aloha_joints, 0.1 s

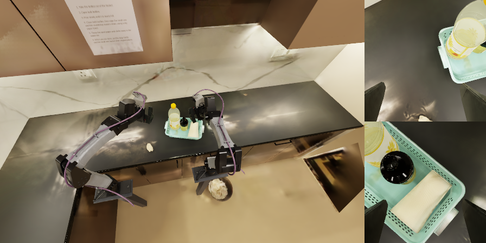R joints -4 68 59 -32 -21 -17, 331 -281 205, 72 31 -62, 38 -92 -1, 87. L joints -41 84 82 -28 -6 -4, 335 38 289, 72 -49 -49, -56 -83 1, 87. Camera -233 -82 971, 57 -10 -82, -18 -98 0
[-0.719, 1.459, 1.436, -0.488, -0.113, -0.070, 1.00, -0.068, 1.184, 1.025, -0.558, -0.363, -0.289, 1.00]

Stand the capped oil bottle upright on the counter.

[-0.769, 1.516, 1.431, -0.359, -0.095, -0.042, 1.00, -0.058, 1.163, 0.999, -0.520, -0.392, -0.296, 1.00]
